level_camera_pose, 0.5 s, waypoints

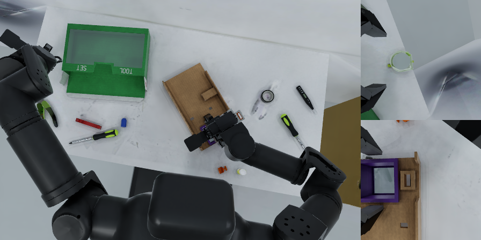R 125 1147 111, -1 100 0, -50 0 86, 90. L -544 1106 385, -42 86 27, 54 0 84, 88. Camera 1191, 0 99 14, 100 0 0
R531787278499600500450500586090 L364777346458586527554500584088

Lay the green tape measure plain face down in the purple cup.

R531787278499600500450500586091 L357787352454586521543500590088
